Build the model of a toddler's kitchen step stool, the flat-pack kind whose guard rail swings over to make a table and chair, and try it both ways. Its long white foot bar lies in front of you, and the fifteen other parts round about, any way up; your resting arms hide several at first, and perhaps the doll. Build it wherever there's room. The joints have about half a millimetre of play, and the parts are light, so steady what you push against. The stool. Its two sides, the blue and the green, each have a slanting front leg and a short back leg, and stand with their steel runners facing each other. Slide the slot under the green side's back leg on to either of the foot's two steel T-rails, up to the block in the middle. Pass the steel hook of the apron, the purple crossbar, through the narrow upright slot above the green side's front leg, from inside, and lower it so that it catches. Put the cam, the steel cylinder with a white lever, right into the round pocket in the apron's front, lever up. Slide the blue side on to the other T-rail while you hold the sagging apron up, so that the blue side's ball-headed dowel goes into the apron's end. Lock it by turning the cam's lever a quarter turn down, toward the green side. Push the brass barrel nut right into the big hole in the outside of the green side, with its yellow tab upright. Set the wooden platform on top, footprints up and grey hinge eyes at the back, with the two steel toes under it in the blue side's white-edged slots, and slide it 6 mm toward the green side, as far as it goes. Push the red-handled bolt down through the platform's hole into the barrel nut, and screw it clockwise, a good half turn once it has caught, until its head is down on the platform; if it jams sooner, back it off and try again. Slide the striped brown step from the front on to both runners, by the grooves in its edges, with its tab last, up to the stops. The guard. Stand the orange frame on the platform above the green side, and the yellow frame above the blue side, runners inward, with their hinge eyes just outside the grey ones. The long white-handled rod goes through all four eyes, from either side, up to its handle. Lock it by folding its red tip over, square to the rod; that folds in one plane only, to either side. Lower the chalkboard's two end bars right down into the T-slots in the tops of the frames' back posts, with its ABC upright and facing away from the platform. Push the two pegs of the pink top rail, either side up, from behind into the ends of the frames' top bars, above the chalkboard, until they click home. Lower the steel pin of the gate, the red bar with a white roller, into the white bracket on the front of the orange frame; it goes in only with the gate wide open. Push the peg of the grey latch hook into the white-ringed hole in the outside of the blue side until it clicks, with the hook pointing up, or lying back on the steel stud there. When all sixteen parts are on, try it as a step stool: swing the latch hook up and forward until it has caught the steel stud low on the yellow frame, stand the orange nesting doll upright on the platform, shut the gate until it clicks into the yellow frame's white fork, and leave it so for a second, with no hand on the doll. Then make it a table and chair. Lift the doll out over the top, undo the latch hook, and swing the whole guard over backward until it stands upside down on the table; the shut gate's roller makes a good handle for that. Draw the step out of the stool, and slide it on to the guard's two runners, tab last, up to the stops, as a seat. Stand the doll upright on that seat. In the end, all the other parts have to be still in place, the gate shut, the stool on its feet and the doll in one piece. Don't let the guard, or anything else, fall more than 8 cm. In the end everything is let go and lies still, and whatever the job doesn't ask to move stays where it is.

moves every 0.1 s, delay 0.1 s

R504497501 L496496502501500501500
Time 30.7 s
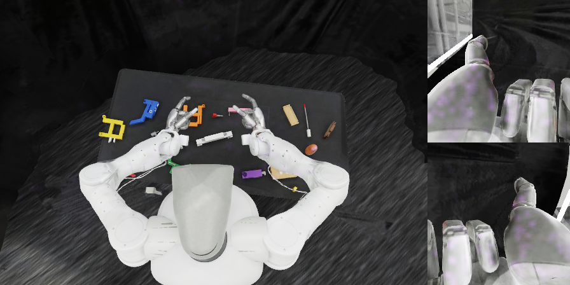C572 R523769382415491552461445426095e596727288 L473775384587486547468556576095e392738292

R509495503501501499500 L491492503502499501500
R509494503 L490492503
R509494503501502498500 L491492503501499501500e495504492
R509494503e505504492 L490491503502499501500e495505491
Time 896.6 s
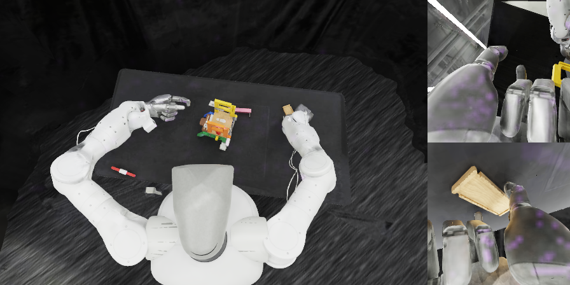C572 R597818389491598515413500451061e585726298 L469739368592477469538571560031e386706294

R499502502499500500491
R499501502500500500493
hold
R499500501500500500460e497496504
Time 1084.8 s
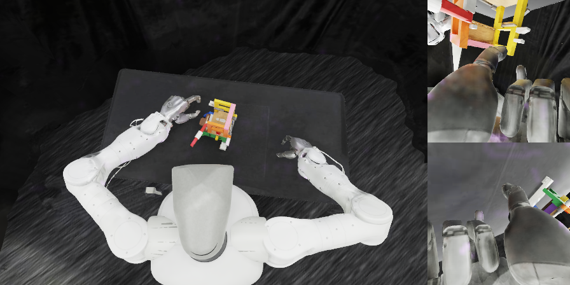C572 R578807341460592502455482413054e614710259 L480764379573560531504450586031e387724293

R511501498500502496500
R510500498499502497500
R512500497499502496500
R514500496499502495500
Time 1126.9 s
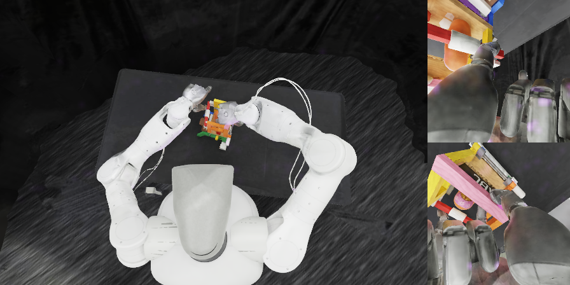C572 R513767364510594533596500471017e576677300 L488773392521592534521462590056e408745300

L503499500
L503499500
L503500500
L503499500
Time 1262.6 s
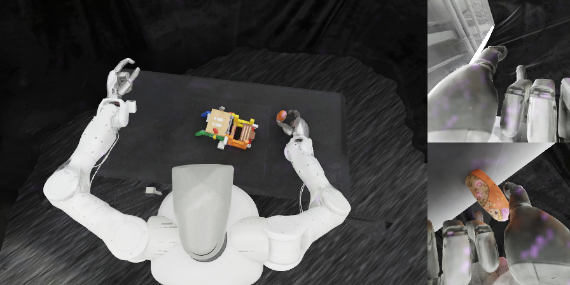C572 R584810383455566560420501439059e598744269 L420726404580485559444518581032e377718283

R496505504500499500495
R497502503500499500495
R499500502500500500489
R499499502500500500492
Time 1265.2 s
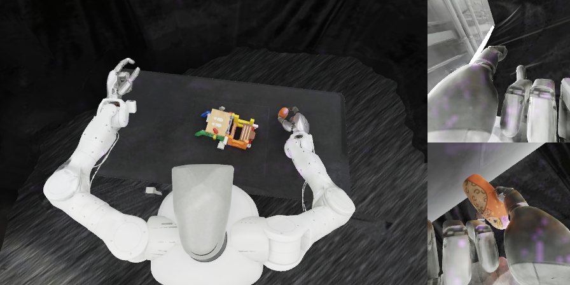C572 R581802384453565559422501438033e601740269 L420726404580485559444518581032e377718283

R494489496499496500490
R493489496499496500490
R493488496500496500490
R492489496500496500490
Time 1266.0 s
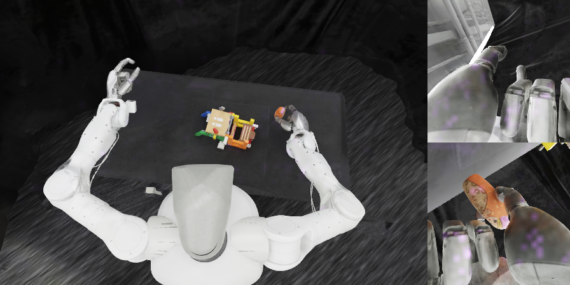C572 R575792381446566552430499429033e606735266 L420726404580485559444518581032e377718283

R494492497500497500490
R492491496500495500490
R491490495500495500490
R491490495500495500490
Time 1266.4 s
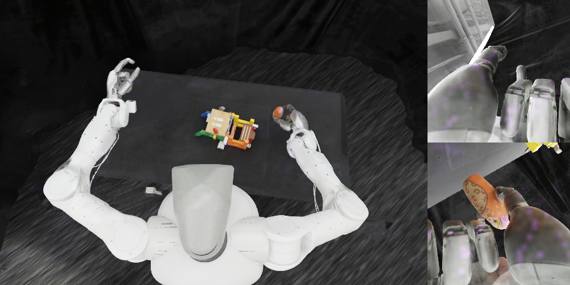C572 R572789379443566549434499425033e607732265 L420726404580485559444518581032e377718283

R491490495499495500490
R491490495499495500490
R491491496500495501490
R492492496500496501490
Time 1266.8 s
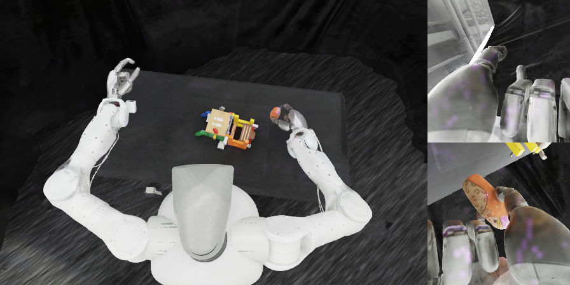C572 R568785377440567544440498420033e608730264 L420726404580485559444518581032e377718283

R491492495499496500490
R490492495499495500490
R490493495500494500490
R490492495500494500490
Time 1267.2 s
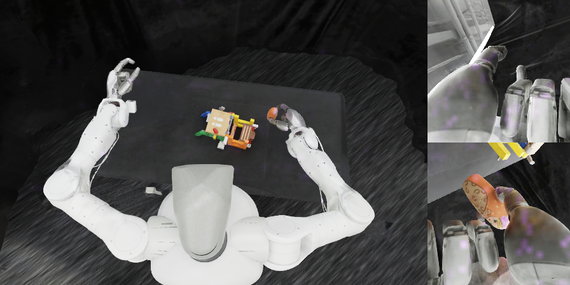C572 R563782375437567539446497416033e609728264 L420726404580485559444518581032e377718283

R490492494499495500490
R489492494499495501490
R490493495500495501490
R490494495500494500490
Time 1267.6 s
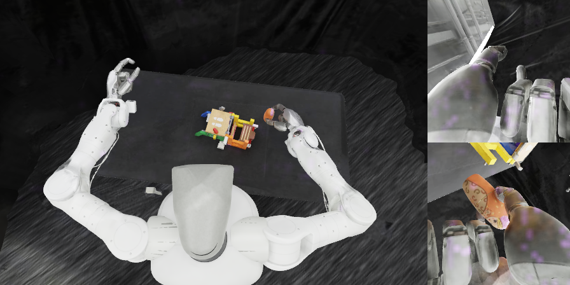C572 R559779373433567533452495412033e610727263 L420726404580485559444518581032e377718283

R489495494499494500490
R488496494499494500490
R488496493500494500490
R488496493500494500490
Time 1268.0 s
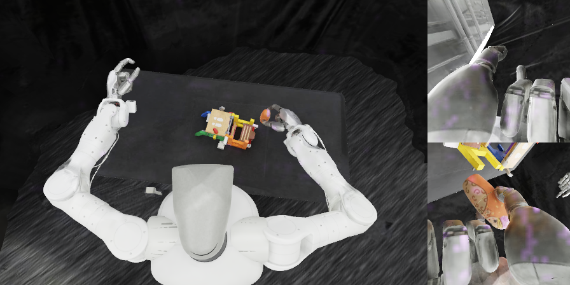C572 R554777370431567526460495408033e610726264 L420726404580485559444518581032e377718283

R488496494499493500490
R492497496499496501490
R492499496500496501490
R490500494500494500490
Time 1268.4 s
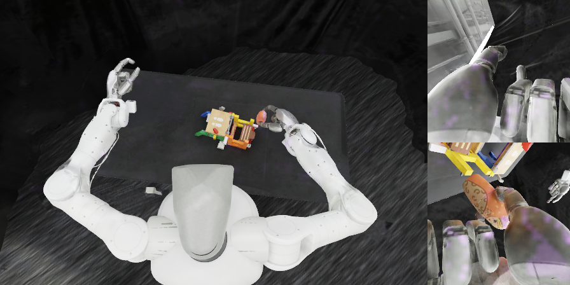C572 R550776368429567520468494406032e610726264 L420726404580485559444518581032e377718283

R488500493499493500490
R487500493499494500490
R487500494499494500490
R488500494499494501490
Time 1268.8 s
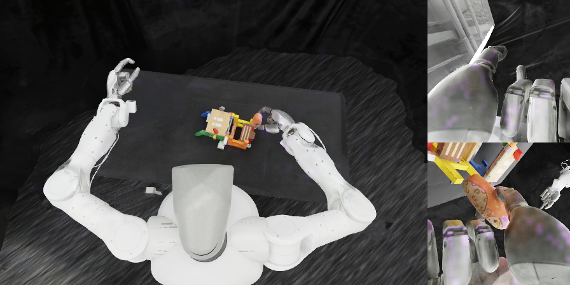C572 R545776365427567512476492403032e609726265 L420726404580485559444518581032e377718283

R489503494500494501490
R489506494500494500490
R489507494499494500490
R490507494499495500490
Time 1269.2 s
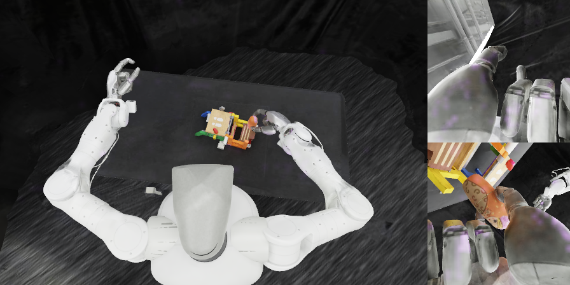C572 R540778363426567505485491402032e608728267 L420726404580485559444518581032e377718283

R490507495500495500490
R493509497500496501490
R497510498
R498510498e499499504
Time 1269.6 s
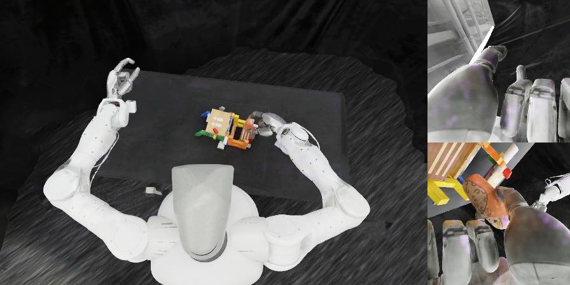C572 R537781361426567501491491401032e607730268 L420726404580485559444518581032e377718283

R498509499e499499504
R499507500
R499507500500499500490
R499504500
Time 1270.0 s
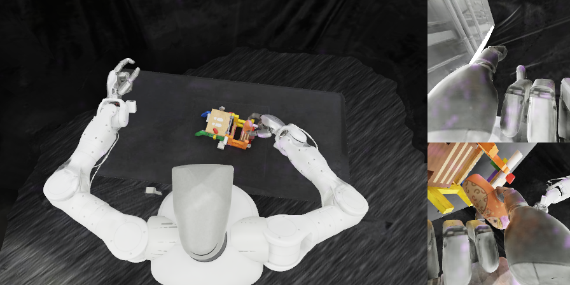C572 R536785361425567500491491401032e606730269 L420726404580485559444518581032e377718283

R499503499
R500505500
R500506500
R500505500
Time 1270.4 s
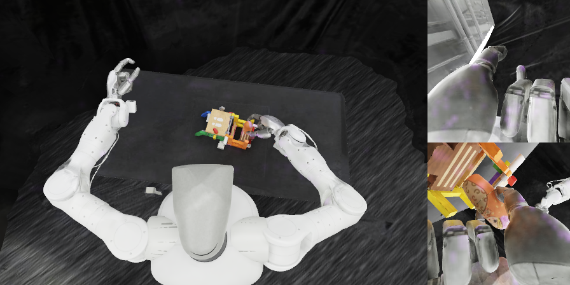C572 R536787361426567500492490401032e606731270 L420726404580485559444518581032e377718283

R500504500
R499504499
R499504499
R500503500
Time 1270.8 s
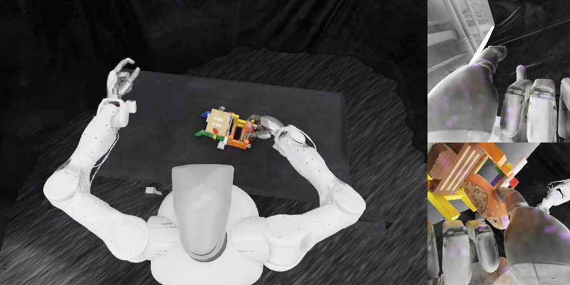C572 R536789361426567500492490401032e605732270 L420726404580485559444518581032e377718283

R500503500
R500504500
R500504500
hold
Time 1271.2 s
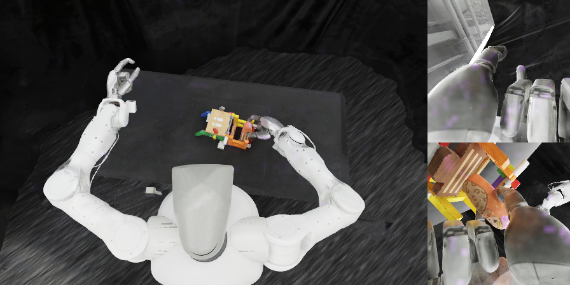C572 R536790361426567500492490401032e605732270 L420726404580485559444518581032e377718283

R499502500
R500503500
R500503499
R500503499
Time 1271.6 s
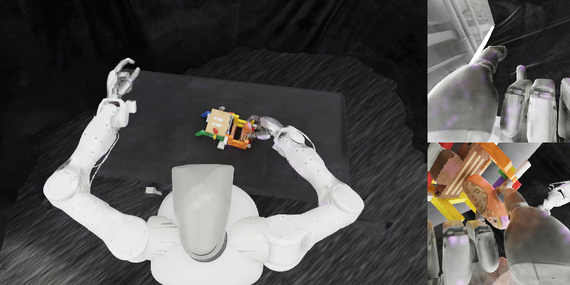C572 R536791361426567500492490401032e604733271 L420726404580485559444518581032e377718283

R499503500
hold
hold
hold
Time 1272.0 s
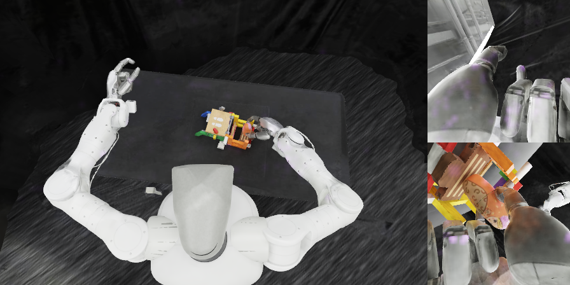C572 R536792361426567500492490401032e604734271 L420726404580485559444518581032e377718283

hold
R500501500
R501503500502500501490
R501504500503500502490
R500503500
R500502500
R500503500501500501490
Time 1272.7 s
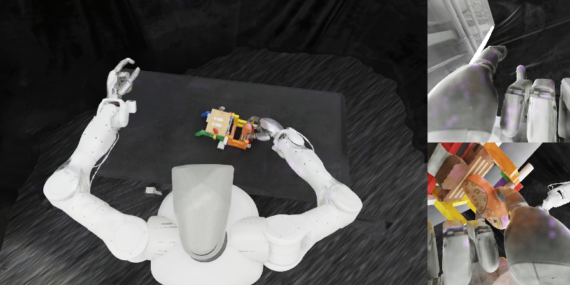C572 R536793361424565502492493401032e604734270 L420726404580485559444518581032e377718283

R500504500
R500503500501500500490
R501503500
R501504499
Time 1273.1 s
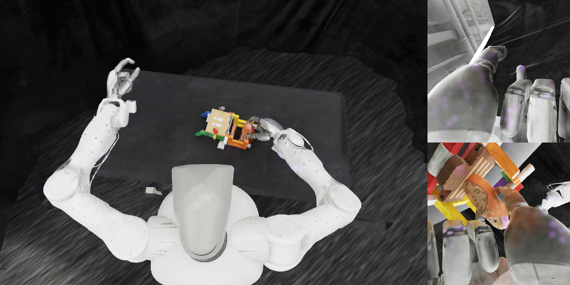C572 R536794361424565503492495400032e603735271 L420726404580485559444518581032e377718283

R500503499
R501503499
R501503499
R501503499
R501503499
R501503499
R501503499
R501503499
R501503500
R501503500
R501503499
R501503499
R501503499
R501503499499501500517
R501503499499501500517
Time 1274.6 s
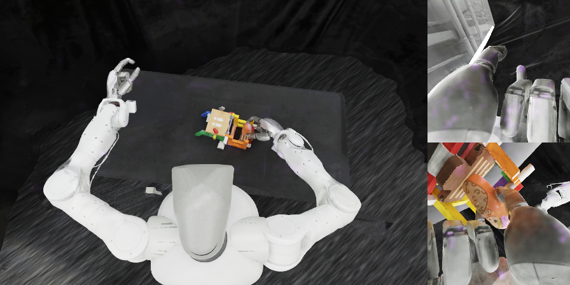C572 R536794361423564503492495400032e603735271 L420726404580485559444518581033e377718283

R501503499499500499515
hold
hold
hold
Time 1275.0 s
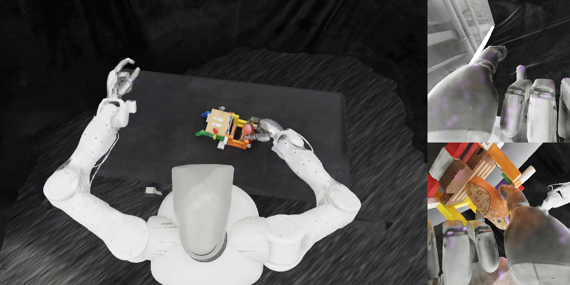C572 R536795361424565502492494400043e603735270 L420726404580485559444518581033e377718283

hold
R501501500500500500519
R502502499500500500519
R502502498500500500510
R502502499
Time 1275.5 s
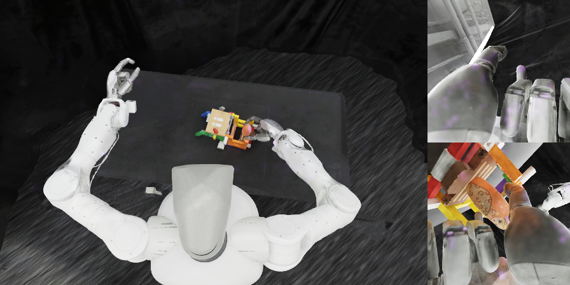C572 R537795361424565503492494401060e603735270 L420726404580485559444518581033e377718283

hold
hold
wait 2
R502497499
R504494499
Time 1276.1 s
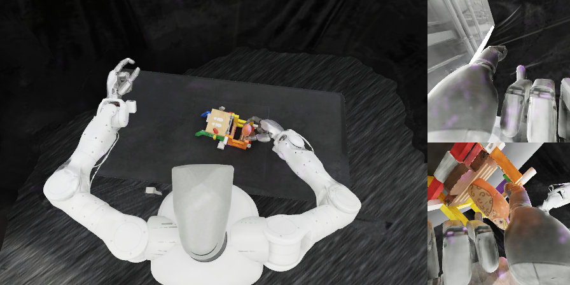C572 R537796360424565503492494401061e604735270 L420726404580485559444518581033e377718283

R506491500
R507488501
R508487501
R505491500
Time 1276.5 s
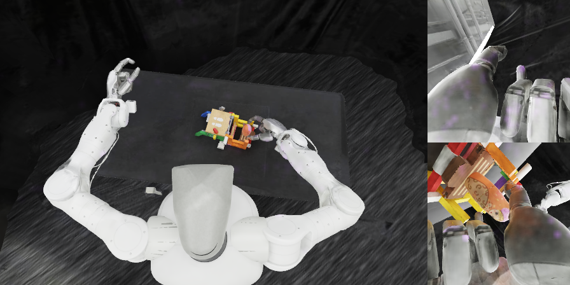C572 R540792360424565503492494401061e605733269 L420726404580485559444518581033e377718283

R504490500
R504487500
R505486500
R505488500
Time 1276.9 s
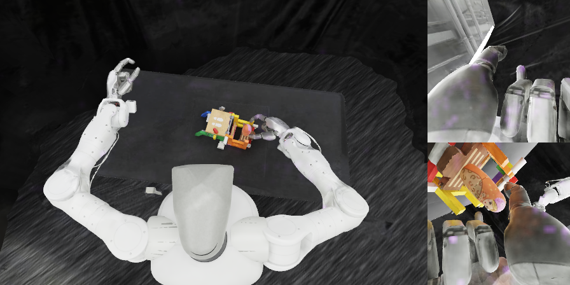C572 R542787360424565502492494400061e607730267 L420726404580485559444518581033e377718283

R503488500
R502487499
R502486499
R502488500
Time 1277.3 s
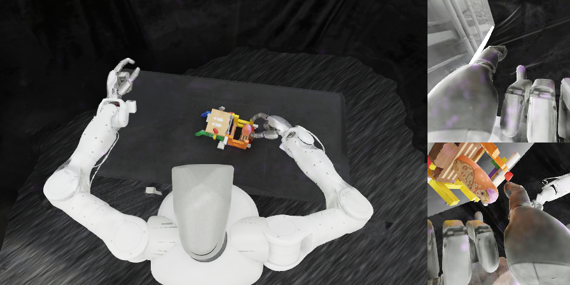C572 R543782359424565502492494400061e608727266 L420726404580485559444518581033e377718283

R501490500
R501490499
R501494500
hold
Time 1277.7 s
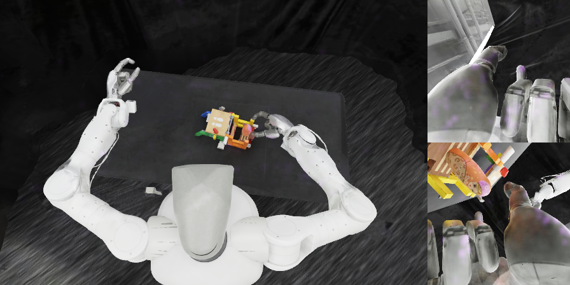C572 R543778359424565503492494400061e609725265 L420726404580485559444518581033e377718283

hold
hold
R503498499500500500505 L500500500500500500516
R506496498500500500505 L500500500500500500516
